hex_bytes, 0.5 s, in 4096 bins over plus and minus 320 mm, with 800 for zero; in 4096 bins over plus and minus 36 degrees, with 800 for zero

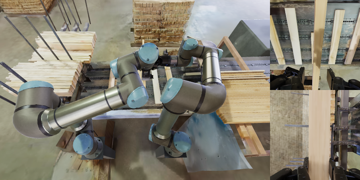R 53 612 616, -100 0 2, 0 100 0, 37. L 46 581 512, 0 87 50, -100 -1 2, 44. Camera 1041, -2 85 53, 100 2 0

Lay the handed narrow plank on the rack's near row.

800800800800800800FFF8017FF8A3800800800F88
